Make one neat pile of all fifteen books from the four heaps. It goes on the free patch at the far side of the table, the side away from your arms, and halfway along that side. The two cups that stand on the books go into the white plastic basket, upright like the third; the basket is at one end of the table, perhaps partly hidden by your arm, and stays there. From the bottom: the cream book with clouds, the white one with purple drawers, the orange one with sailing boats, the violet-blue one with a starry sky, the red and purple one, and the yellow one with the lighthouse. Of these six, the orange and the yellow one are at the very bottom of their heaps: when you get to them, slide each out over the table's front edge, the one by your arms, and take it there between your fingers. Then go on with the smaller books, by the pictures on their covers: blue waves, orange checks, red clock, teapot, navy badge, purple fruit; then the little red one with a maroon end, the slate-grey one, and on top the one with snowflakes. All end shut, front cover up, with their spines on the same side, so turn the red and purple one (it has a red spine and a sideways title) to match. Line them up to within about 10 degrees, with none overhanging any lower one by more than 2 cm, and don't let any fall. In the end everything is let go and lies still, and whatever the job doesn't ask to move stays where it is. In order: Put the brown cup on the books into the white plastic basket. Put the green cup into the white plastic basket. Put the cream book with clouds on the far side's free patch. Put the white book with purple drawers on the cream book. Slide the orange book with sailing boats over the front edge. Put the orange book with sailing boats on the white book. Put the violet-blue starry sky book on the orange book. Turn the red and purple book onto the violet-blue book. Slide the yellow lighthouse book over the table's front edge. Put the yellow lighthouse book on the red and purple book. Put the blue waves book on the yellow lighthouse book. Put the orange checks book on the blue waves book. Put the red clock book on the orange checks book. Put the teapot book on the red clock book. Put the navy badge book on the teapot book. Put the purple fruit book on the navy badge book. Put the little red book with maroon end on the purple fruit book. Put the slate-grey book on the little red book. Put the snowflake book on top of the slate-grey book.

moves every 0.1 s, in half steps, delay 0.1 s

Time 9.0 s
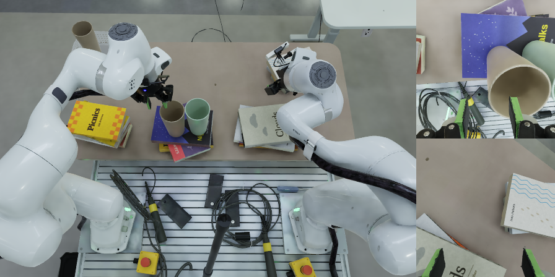C567 R567736413489584554583478551087e616666270 L461727382508600500600492500048e399663276

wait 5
L503508499
L504518495
L506532496
L505534498
L503530499
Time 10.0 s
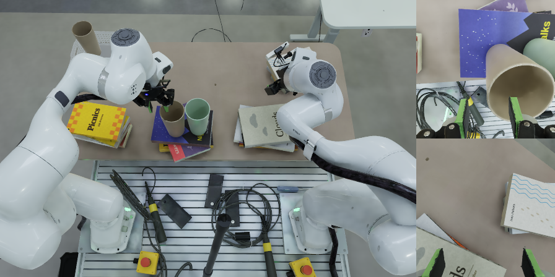C567 R567736413489584554583478551087e616666270 L462732380508600500600492500047e398664275

L503520499
L503516499
L502514501
L502516501
L502516501
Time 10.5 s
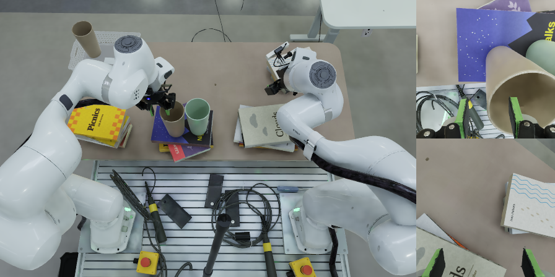C567 R567736413489584554583478551087e616666270 L462737380508600500600492501047e398664275

L502516501
L502514501
L502506501
hold
hold
